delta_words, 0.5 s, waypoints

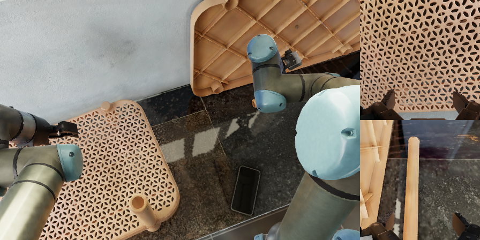R 351 869 527, 46 88 15, 31 0 -95, 88. L -347 789 305, 16 96 22, -96 21 -20, 88. Camera 1023, 0 91 42, 100 0 0

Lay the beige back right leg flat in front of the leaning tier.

done
